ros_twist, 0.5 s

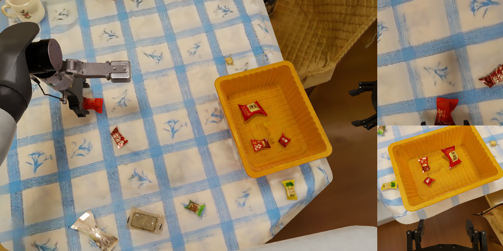R 346 -406 142, 22 60 -77, 94 -35 0, 70. L 581 201 58, 12 -12 -99, -97 20 -15, 65. Camera 119 53 861, 37 -10 -92, -27 -96 0

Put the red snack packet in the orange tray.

right_twist: {linear: {x: 0.000, y: 0.000, z: 0.000}, angular: {x: 0.00, y: 0.00, z: 0.00}}
right_gripper: {position: 0.070}
left_twist: {linear: {x: 0.002, y: -0.011, z: -0.074}, angular: {x: 0.01, y: 0.01, z: -0.01}}
left_gripper: {position: 0.063}
